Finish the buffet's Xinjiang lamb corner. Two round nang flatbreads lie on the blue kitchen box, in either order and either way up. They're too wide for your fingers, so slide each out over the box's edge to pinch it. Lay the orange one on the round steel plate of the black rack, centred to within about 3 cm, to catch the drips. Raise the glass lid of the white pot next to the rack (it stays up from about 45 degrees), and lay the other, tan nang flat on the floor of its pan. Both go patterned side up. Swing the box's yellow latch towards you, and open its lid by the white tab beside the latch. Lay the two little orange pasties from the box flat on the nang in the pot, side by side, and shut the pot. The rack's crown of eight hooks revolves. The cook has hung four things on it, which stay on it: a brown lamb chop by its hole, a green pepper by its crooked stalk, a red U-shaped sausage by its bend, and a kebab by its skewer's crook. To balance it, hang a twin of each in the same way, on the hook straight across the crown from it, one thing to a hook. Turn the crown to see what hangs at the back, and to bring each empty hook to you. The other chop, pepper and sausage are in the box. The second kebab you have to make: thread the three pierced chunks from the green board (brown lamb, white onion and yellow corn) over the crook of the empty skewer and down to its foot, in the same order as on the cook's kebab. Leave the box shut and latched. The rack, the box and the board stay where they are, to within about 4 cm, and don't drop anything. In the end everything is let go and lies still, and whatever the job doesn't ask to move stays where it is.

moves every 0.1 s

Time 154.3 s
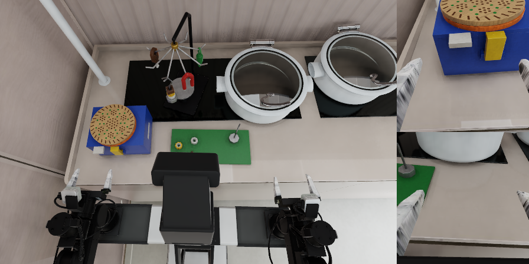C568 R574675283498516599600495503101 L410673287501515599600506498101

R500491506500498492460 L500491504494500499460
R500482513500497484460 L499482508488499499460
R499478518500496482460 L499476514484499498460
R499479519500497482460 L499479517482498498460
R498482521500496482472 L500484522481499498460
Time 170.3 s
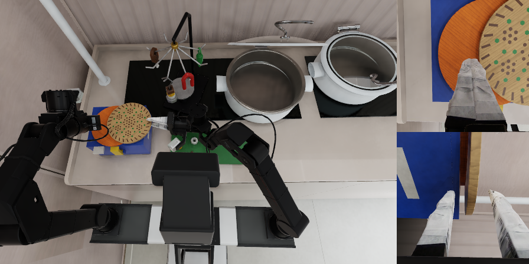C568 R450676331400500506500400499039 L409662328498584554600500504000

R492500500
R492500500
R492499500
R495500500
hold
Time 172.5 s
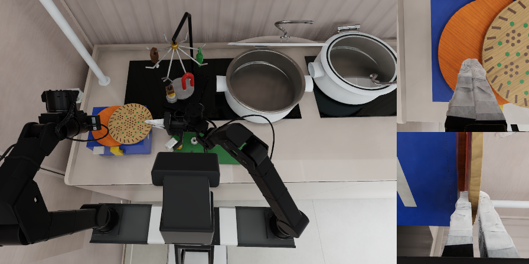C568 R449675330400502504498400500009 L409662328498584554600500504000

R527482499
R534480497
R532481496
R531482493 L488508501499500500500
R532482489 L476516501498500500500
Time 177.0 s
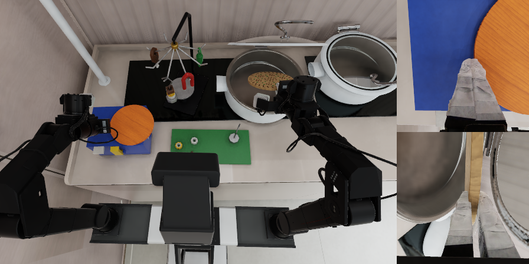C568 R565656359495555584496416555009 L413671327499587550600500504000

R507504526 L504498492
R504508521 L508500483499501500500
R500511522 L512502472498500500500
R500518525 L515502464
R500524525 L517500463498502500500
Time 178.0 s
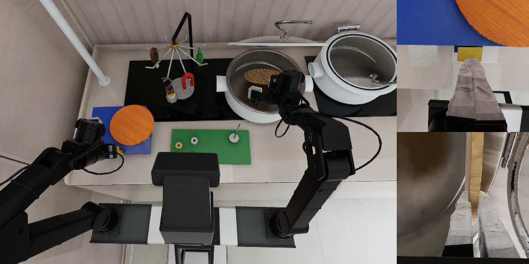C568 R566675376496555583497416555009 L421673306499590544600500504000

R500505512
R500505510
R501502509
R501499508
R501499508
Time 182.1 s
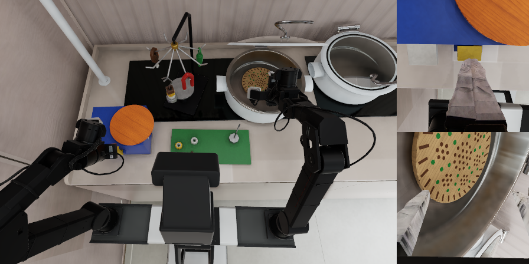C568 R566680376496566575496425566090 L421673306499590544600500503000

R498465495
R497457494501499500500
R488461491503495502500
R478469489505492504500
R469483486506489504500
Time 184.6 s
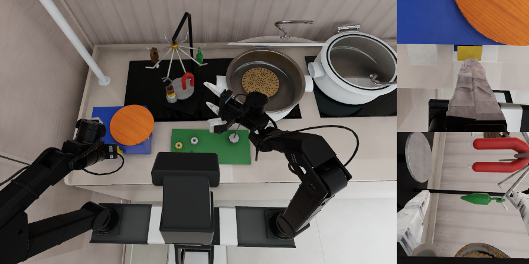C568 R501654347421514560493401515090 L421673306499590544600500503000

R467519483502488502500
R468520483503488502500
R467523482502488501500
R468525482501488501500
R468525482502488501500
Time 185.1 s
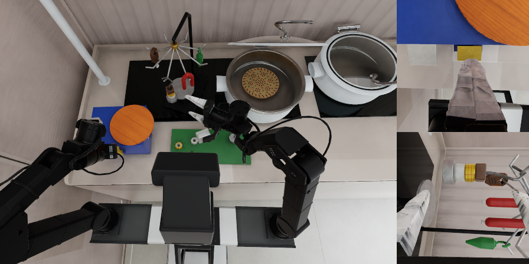C568 R485661340410507544496400507090 L421673306499590544600500503000

R469526482502488501500
R480519488500493500500
R480517489500493501500
R476517486502491502500
R472523484502490501500
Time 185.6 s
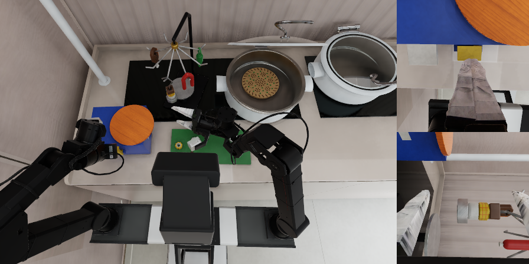C568 R475667334405502531498400503090 L421673306499590544600500503000

R480521488500493500500
R484514491501494500500
R485511491501494501500
R485512491501494501500
R487513492500495500500
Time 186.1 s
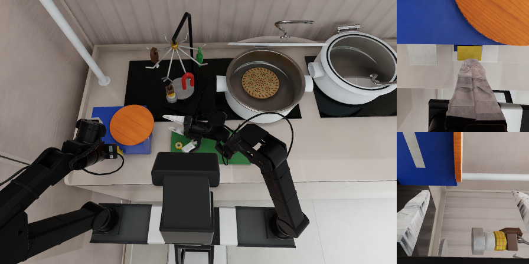C568 R466674329402501520499400500090 L421673306499590544600500503000

R489510494500496500500
R491508495500497500500
R493508495500498500500
R493508495500497500500
R493508494500497499500
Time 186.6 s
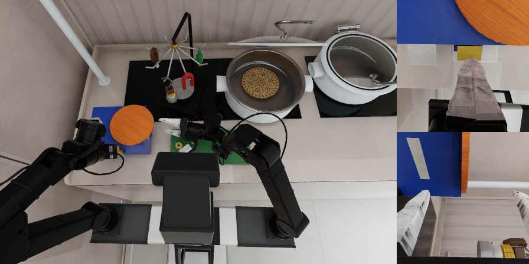C568 R463676328401500516500400499090 L421673306499590544600500503000

R493508495500497499500
R495506496
R497506498
R499505498
R499505498
R499504498
R499505498
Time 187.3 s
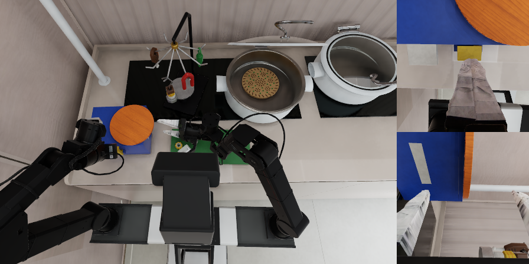C568 R461677327401500514500400499090 L421673306499590544600500503000

R499504498
R499503499
hold
hold
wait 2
R496500497500504500460 L500500500500500500540
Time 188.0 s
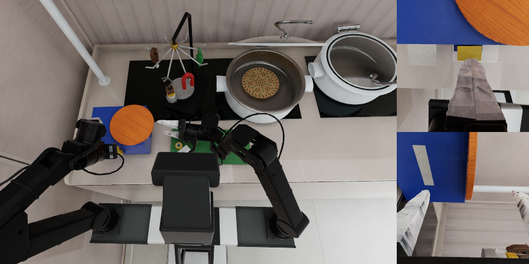C568 R461678327401500515499400499084 L421673306499590544600500503005

R492500493500508500460 L500500500500500500540
R490500490500506500463 L500508500492500499536
R491499493500503500482 L499515500484500499516
R488499501500502501493 L498519503482499500505
R485499504 L498520504483498500500
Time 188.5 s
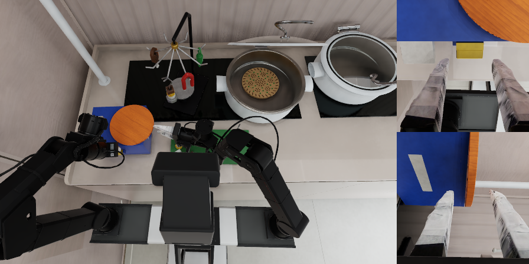C568 R456678325403500522499400499041 L421676305500596529600499503046

R484500503 L498519503486499500500
R490499502 L498513503491499501500
R492498502 L498510502495499501500
R492498503 L499508501
R491499502 L499508501
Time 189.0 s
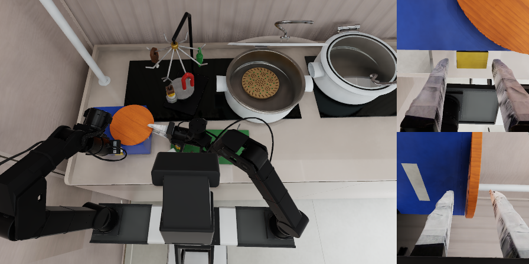C568 R451678326403500522500400499041 L421681306499598519600500503046

R492499502 L500509500
R492500502 L500509499
R492499502 L499509499
R494499502 L499507500
R497498501 L500504500
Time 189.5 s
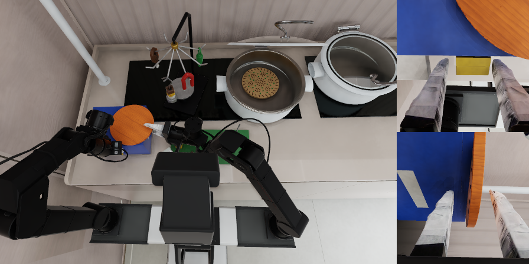C568 R448678327402500522500400499041 L421684306499598519600500503046

L500503500
L500502500
hold
hold
hold
hold
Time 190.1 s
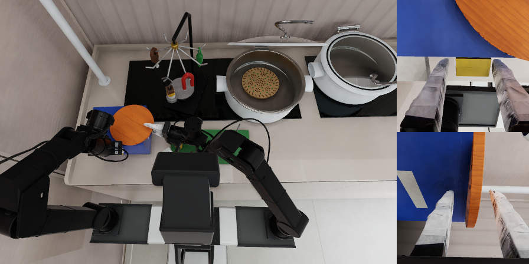C568 R447678327403500522500400499041 L421684306499598519600500503046

hold
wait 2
R500500500500500500460 L500500500499500500479
R500500500500500500460 L500500500499500500479
R501500500500500500474 L500500500500500500487
R500501500500500499493 L499500500500500500495
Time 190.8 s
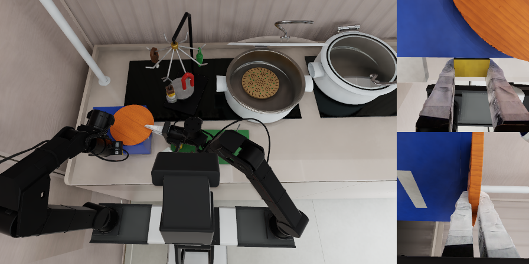C568 R447678327403500523500400499009 L421684306500598518600499503030

R500501500500500500493 L499499500500500500495
R500501500500500500493 L499499500500500500495
L499500500500500500505
hold
L499500498507500501500
L499501497514500501500
L500501496519500501500
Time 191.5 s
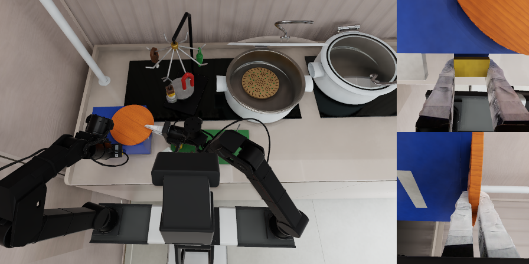C568 R447678327403500522500400499009 L421685305500596528600499503030

L500501496520500501500
R502495500 L500502495520500502500
R504490500 L500502495520500502500
R510487498 L500502495519501501500
R516486497 L500503495519501501500
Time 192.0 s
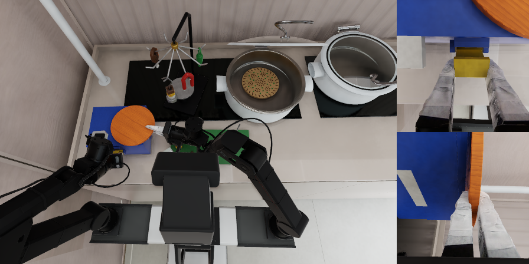C568 R449677326402502522498400500009 L421686304499583556600499503030

R525481495496502502493 L500503495518501501500
R533478494491504504493 L500503495516501501500
R523482496494503503493 L500503496509501501500
R516484496492504503493 L500503496509501501500
R515486496486506504493 L500503496512500501500
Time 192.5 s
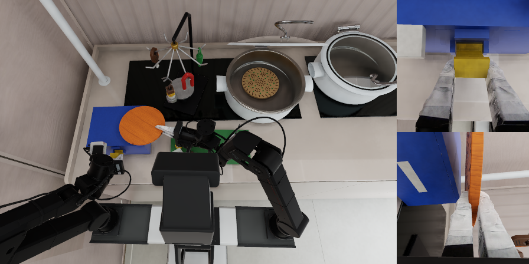C568 R460672324404503528502401517009 L421686303498568573600499503030

R517483493484507506493 L500503496509500501500
R515480492484506507493 L501503496503501500500
R515483491484506507493 L501502497
R516484492485506506493 L500502498
R517485491485506507493 L500502498
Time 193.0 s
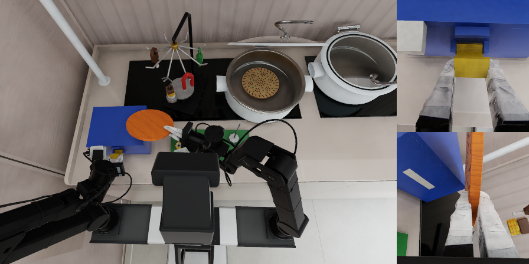C568 R467667321408504539515412546009 L421687303497564577600499504030

R517485491485506508493 L500502498
R518486491485507509493 L500502498
R520488491485507510493 L500502498
R520489491486507510493 L500501498
R520490492486507509493 L500501498
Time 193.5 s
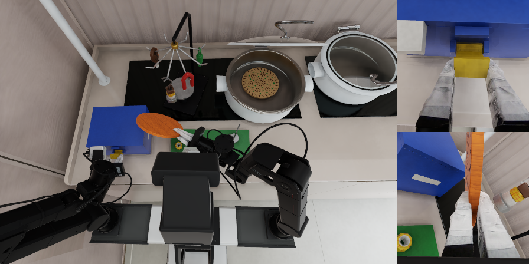C568 R476665318413504550535433565009 L421687303497563577600499504030

R519491492486506509493 L500501498
R519490492486507510493 L500501499
R519491492486508510493 L499501499
R518492491486507510493
R518493492486507510493 L500501499
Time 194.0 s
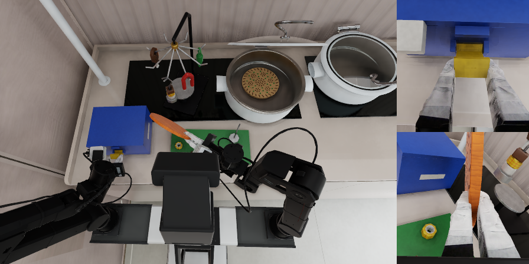C568 R485664315420506560553460574009 L421687303498564577600499504030

R518494492487507510493
R517494492487508510493
R516495493486508510493
R516496493486508510493
R516497493486508510493
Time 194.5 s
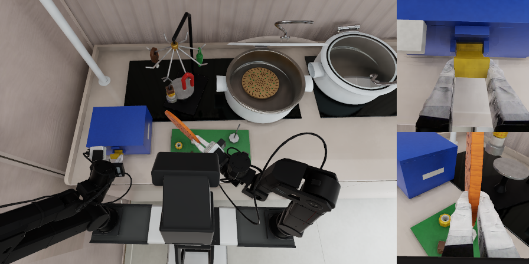C568 R494664312430511570569490571009 L421687303498564577600499504030

R515499493486508510493
R515499493486508509493
R514500494487508509493
R514499495487508510493
R512501497487509511493
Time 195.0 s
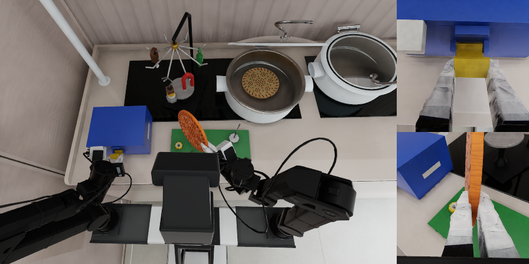C568 R501667310439519577579519558009 L421687303498564577600499504030

R510501498488509511493
R507501500488508512493
R505501502488508513493
R503500505490509514493
R501500506491509515493
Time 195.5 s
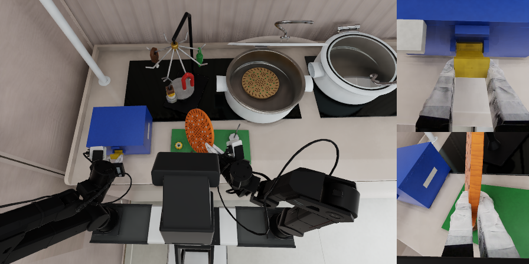C568 R505669311447524582579548538009 L421687303498564577600499504030

R498501508491508516493
R496502510492508516493
R494501513493509516493
R493502514493509516493
R491502516494509517493
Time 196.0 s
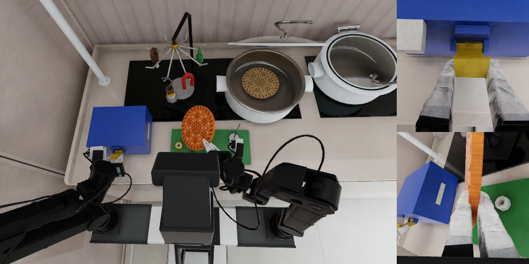C568 R502672315453522585566573518009 L421687303498564577600499504030

R490501518495509517493
R489502519496509517493
R488501519497510518493
R487501520497510518493
R485501520497509518493
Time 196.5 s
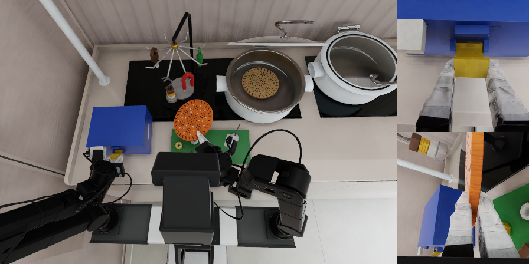C568 R497675324461517591543590502009 L421687303498564577600499504030

R486501521497509518493
R486500521497509518493
R486501522497510518493
R485501524498510518493
R484502529498508515493
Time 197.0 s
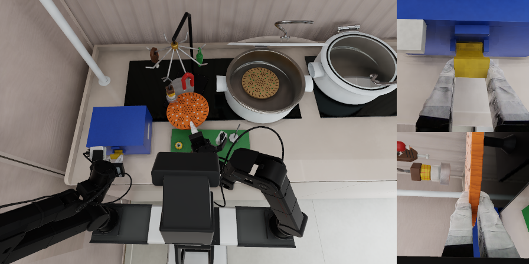C568 R490677334472512595514599492009 L421687303498564577600499504030

R485502534498506513493
R490499527499505509493
R492498528501503504493
R491499532
R493499534
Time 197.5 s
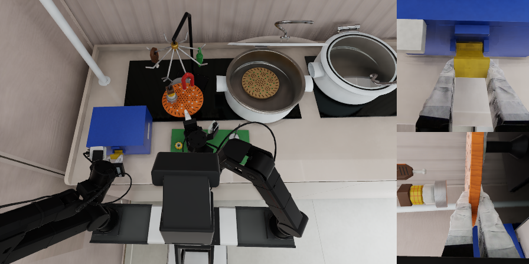C568 R485680348476512596505599489009 L421687303498564577600499504030

R498498523
R497497517
R496498517
R496498517
R498499516
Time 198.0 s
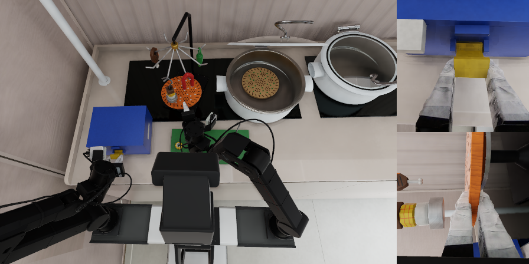C568 R483680355476511596505599490009 L421687303498564577600499504030

R498499513
R498500510
R499500509
R499500509
R499501509
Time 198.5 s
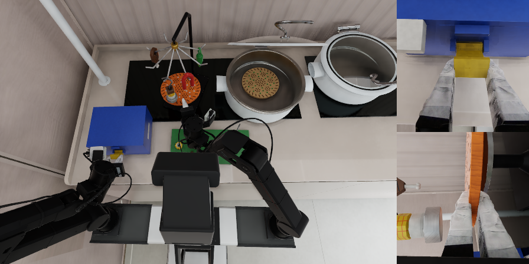C568 R482681360476510597504599490009 L421687303498564577600499504030

R499501508
R500500505
R501500503
R501499502
R501499502
R501500502
R501499502
R501500501
hold
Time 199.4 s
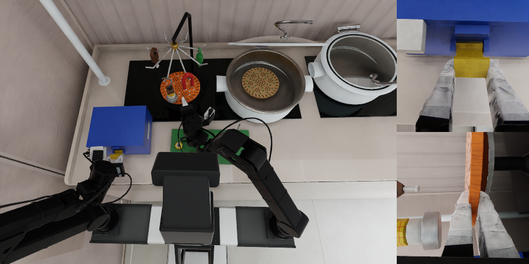C568 R482681361476510597504599490009 L421687303498564577600499504030

hold
R501500500500500500540 L500500500500500500540
R501500500500500500540 L500500500500500500540
R501500500500500500533 L502497503502500499540
R500499499500500500514 L503496503502500499540
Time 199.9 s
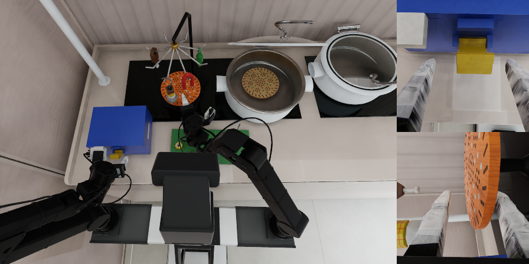C568 R482681362476510597504599490048 L420688302497565576600500504081

R499500499 L502497502501500499528
L502498502501501499513
L500498501
hold
hold
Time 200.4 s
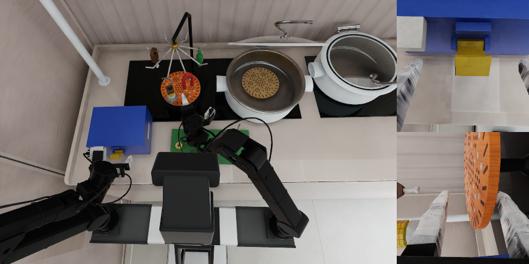C568 R482681362476510597504599490050 L421687302498564577600500503100

hold
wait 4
R504499489 L499502505
R507497477 L498504510
R506491469502498495500 L495504509
R504485469504496489500 L495504504499497502500
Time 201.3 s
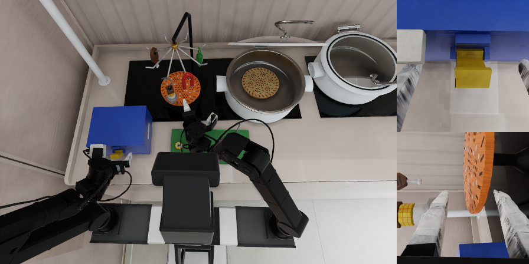C568 R484680354476510597510599492050 L421687305499563577600499502100

R503481477506496485500 L497502502
R501479484507496483500 L500500501
R500479489507495483500 L500493501
R499479490507495483500 L500487500
R499480491507496483500 L501475503
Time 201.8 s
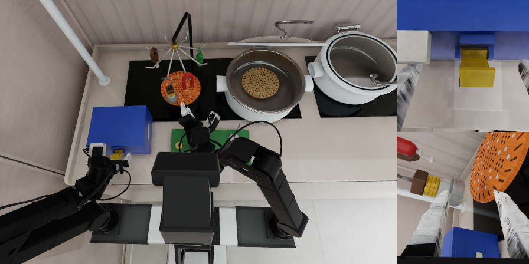C568 R485670347472507596541591505050 L420686304497566575600502503100

R499480491506496483500 L501468503
R499480491506495483500 L502461507503500498500
R499479491507495484500 L503453512504500497500
R499486493504497490500 L503463512505500497500
R499489494503497491500 L503462516506499497500
